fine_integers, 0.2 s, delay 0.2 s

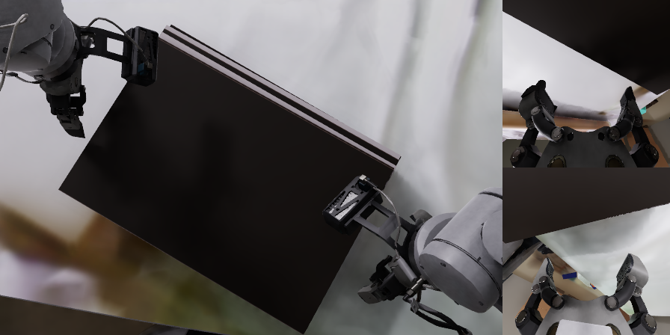R 287 -158 79, -6 11 -99, 81 -57 -11, 121. L 449 302 82, 0 0 -100, -99 -17 0, 120. Camera 243 27 877, 17 3 -99, 17 -99 0
28680,-15843,7900,-26746,-13886,22,12060,44862,30238,8173,-23973,20268,-35,12038

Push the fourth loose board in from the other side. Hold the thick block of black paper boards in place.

33716,-15524,9834,-27662,-11429,-79,12060,39416,29133,9569,-25677,18069,-1,12060
